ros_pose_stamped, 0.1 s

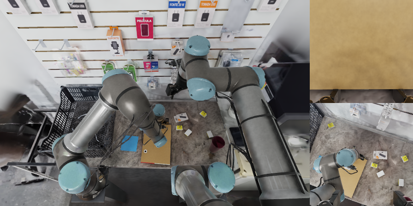R 340 -151 526, 12 4 -99, 31 -95 0, 88. L 455 -59 4, 20 -1 -98, 8 100 0, 88. Camera -128 -32 1162, 55 0 -83, 0 -100 0
right_pose: {position: {x: 0.3399, y: -0.1508, z: 0.5263}, orientation: {x: -0.986, y: -0.156, z: -0.061, w: 0.009}}
right_gripper: {position: 0.0876}
left_pose: {position: {x: 0.4546, y: -0.0586, z: 0.0038}, orientation: {x: 0.041, y: 0.994, z: -0.003, w: 0.102}}
left_gripper: {position: 0.0876}

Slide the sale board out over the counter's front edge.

right_pose: {position: {x: 0.3399, y: -0.1508, z: 0.5261}, orientation: {x: -0.986, y: -0.156, z: -0.061, w: 0.009}}
left_pose: {position: {x: 0.4349, y: -0.0640, z: 0.0060}, orientation: {x: 0.053, y: 0.993, z: -0.005, w: 0.106}}
left_gripper: {position: 0.0874}
